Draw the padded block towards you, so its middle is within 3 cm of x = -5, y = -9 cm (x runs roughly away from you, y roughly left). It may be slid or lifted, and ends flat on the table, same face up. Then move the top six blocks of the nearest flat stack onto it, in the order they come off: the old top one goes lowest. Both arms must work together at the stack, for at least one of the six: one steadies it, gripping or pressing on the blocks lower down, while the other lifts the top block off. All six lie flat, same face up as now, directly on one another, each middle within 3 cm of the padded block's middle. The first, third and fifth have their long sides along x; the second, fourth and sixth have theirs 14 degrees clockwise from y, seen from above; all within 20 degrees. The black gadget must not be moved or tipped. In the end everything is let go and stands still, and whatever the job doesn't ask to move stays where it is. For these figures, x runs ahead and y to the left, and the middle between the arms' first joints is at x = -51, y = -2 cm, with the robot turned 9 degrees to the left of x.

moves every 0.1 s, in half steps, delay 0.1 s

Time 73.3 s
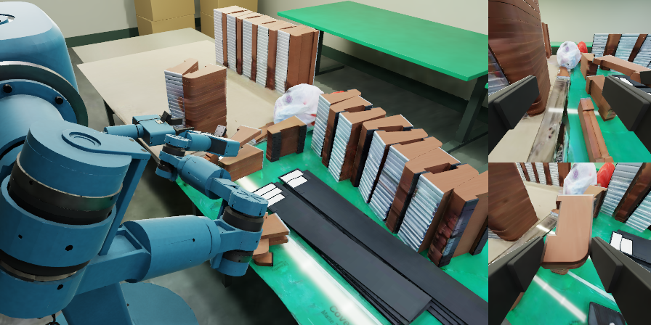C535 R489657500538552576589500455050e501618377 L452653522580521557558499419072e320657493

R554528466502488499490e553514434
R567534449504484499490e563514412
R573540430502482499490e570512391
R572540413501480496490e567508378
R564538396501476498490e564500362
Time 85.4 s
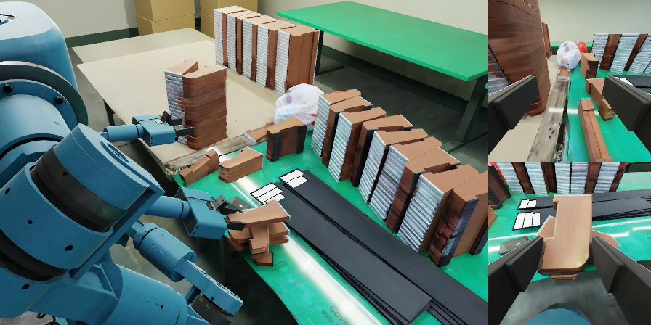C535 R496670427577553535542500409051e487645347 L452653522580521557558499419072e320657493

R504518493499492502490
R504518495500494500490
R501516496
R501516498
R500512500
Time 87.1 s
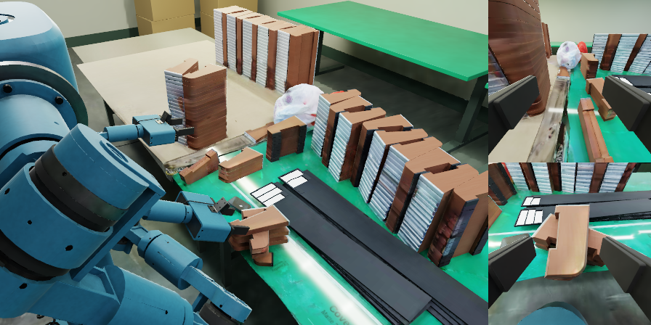C535 R497669427575553540547500412072e490645344 L452653522580521557558499419072e320657493

R493442550502490501500e497488539
R495460538502494501500e491494529
R495476524502498501500
R499488512
R499496502
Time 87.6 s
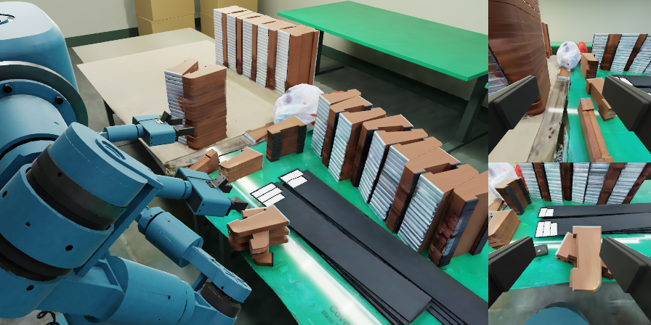C535 R495657436572553545552501415072e490642352 L452653522580521557558499419072e320657493

hold
hold
R499502510500498500500e501498504
R491508537499492498500e504492516
R481516570499484498500e504484530
R474524595501478498500e504478543
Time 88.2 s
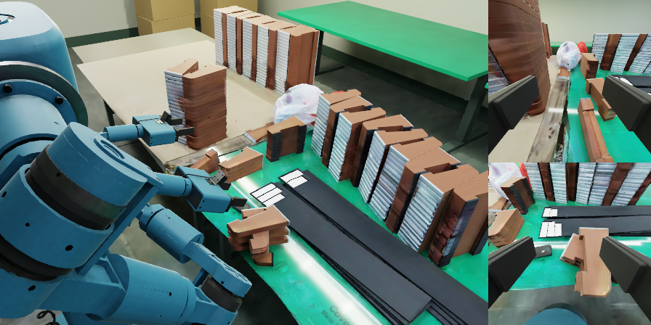C535 R494659442570553548556500417072e490640355 L452653522580521557558499419072e320657493

R470528614499476496500e505470554
R471534625497474495500e500464563
R472536629499474498500e500458565
R477534627498476499500e499454566
R485526621500478500500e496452563
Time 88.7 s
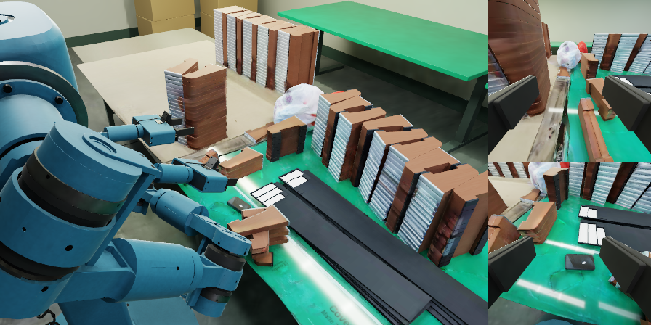C535 R486669475558553563575497434072e491631370 L452653522580521557558499419072e320657493

R494518613500480500500e495452559
R500512600500482500500e492454554
R504504587501486502500e492456548
R508496571501490502500e491464539
R507492552502494501500e492474527
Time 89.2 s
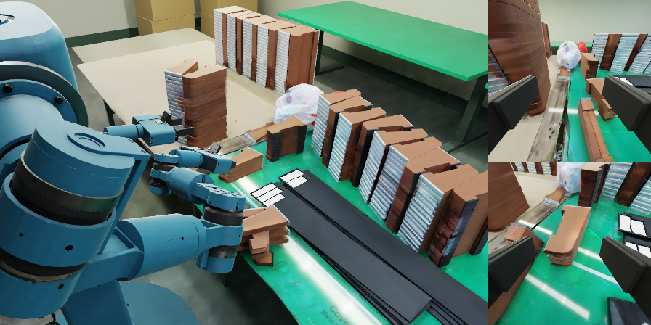C535 R484673502545554571585499447072e489620384 L452653522580521557558499419072e320657493

R504494528e495484517
R502496509e498494506
hold
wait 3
R503510505
R508518509
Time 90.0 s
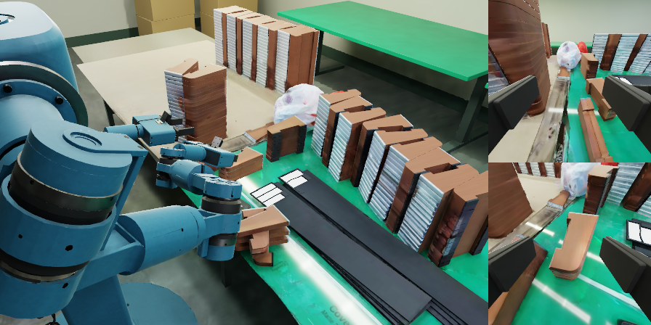C535 R485673508544553573586499449072e488616388 L452653522580521557558499419072e320657493

R508520509
R503520509
R502520507
R503520505
R501520504
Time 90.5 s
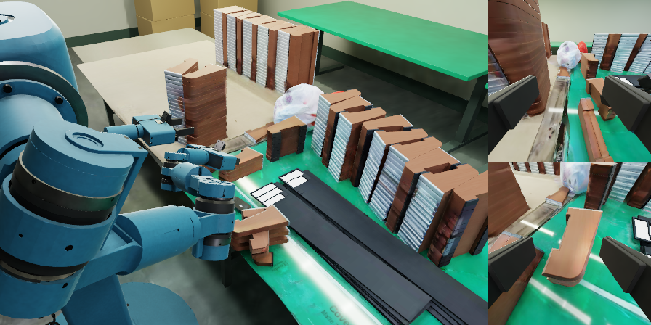C535 R487678510544553573586499449072e484617389 L452653522580521557558499419072e320657493

R499520502
R500518500e487514494
R500518500
R498514499
R498508499
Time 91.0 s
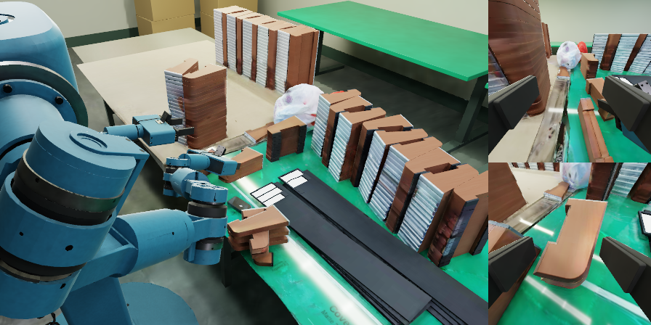C535 R487683511544553573586499449072e481620388 L452653522580521557558499419072e320657493

R500504500502500501460
R500500500502500501460
R500500500500500500472
R499500502500500500480
R500500500500500500480
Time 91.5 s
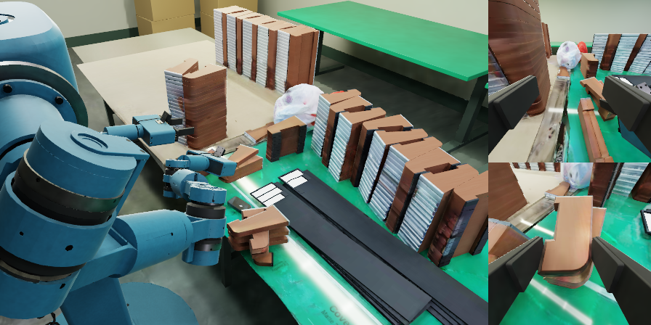C535 R487683511543553573586500449051e480620388 L452653522580521557558499419072e320657493

R500500500500500500480
R500488500
R500476500
R503454488500496500490
R507434477
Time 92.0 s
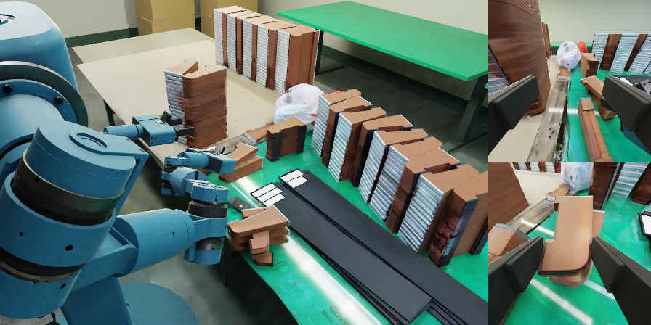C535 R486680510543553573586500450051e484619387 L452653522580521557558499419072e320657493

R517436455500492500490
R519442437502486501490
R524450434500486500490
R522454440500488500490
R516468459500492500490e538512449
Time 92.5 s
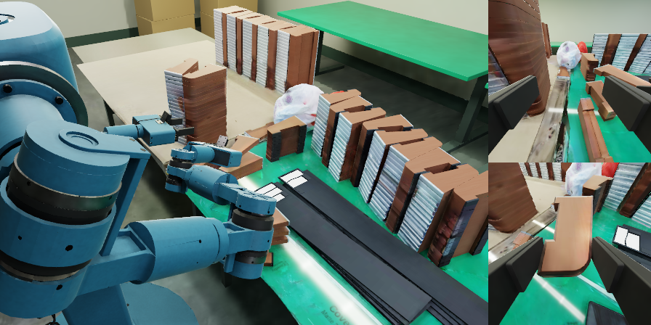C535 R489664496535553577591500459051e504616376 L452653522580521557558499419072e320657493

R512482472500494500490e516520461
R504492487
R503498497
hold
hold
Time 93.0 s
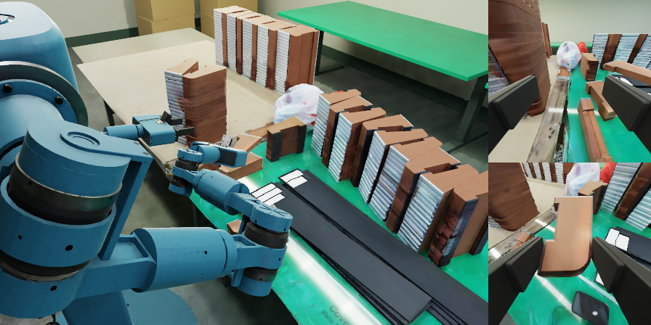C535 R492660491532553579593500462051e511617367 L452653522580521557558499419072e320657493

hold
R506502495e504500495
R523506486502496499490e521502473
R542510471504490499490e542500444
R559516449505486497490e559498413
R570518427505482497490e566494388
R570518404503478497490e568486368
R566518384501476496490e563476352
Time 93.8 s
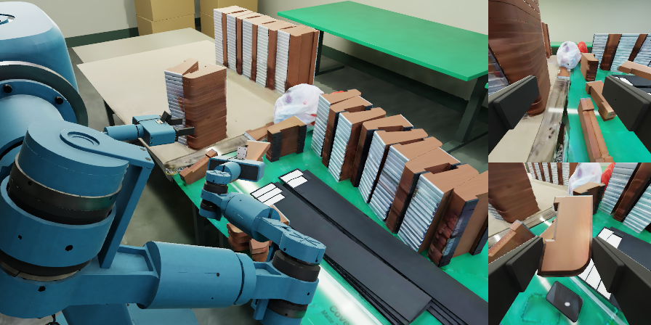C535 R503663479520548585597500477051e522616347 L452653522580521557558499419072e320657493

R554518366499476498490e551470342
R539514353499476498490e538462338
R524510349496474499490e522454340
R511508349492476500490e509452350
R502502361492480500490e497454370
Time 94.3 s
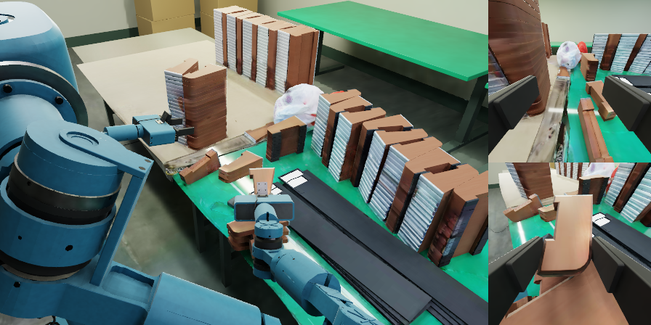C535 R511666442498549587600499503051e533607307 L452653522580521557558499419072e320657493

R496502380493484502490e490458393
R493500410496490501490e487468423
R496500449496494499490e492480456
R499500481e498492485
hold
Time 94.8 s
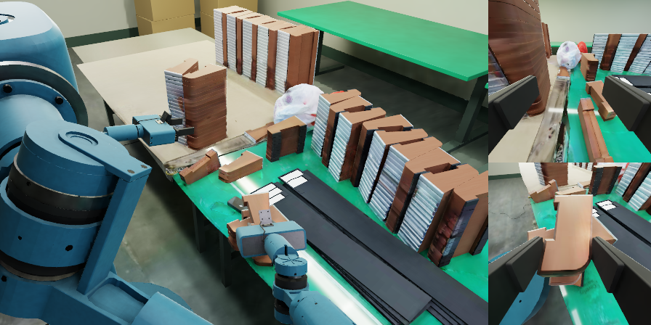C535 R510666418488554584599499515051e532599284 L452653522580521557558499419072e320657493

hold
hold
hold
R500508500500502500490
R500516500
R498520499501502502490
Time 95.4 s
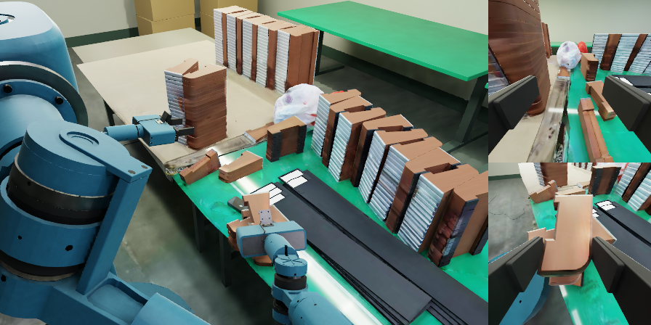C535 R510667418488553584599499514051e531600284 L452653522580521557558499419072e320657493

R500518500
R499520498
R498518499
R498514499
R498508499
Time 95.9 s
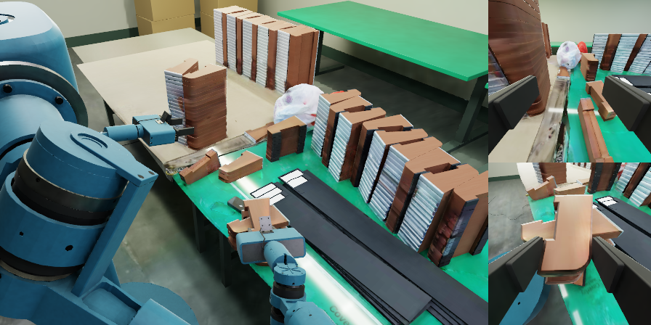C535 R510671418489553584599500514051e528605283 L452653522580521557558499419072e320657493

R500504500500500500522
R500502500500500500522
R500500500500500500514
hold
hold
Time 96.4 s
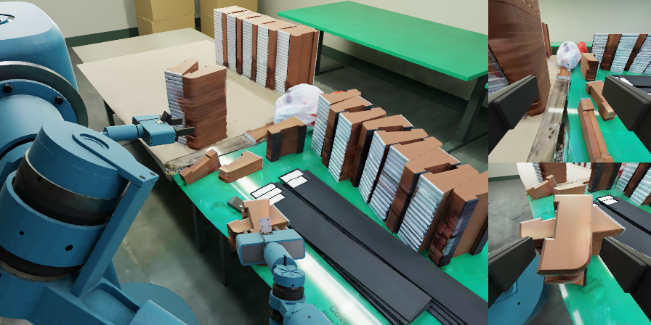C535 R510672418489553584599500513072e528605283 L452653522580521557558499419072e320657493

hold
R500490500
R500478500
R502456492
R503438484
R507434475
R510438467
